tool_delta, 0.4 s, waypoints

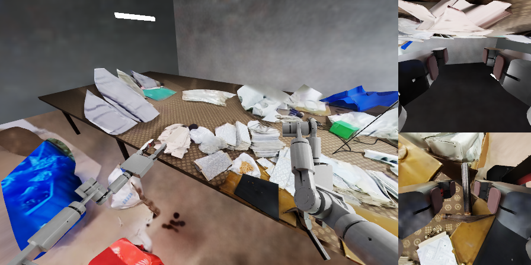R 533 709 267, 3 83 -56, -100 -1 -7, 59. L -296 640 767, 39 -2 92, -92 -1 39, 101. Base. Camera 771, 0 58 82, 100 0 0

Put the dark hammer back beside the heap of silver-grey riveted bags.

R482506504505505494492 L500500500500500500499 B500500496
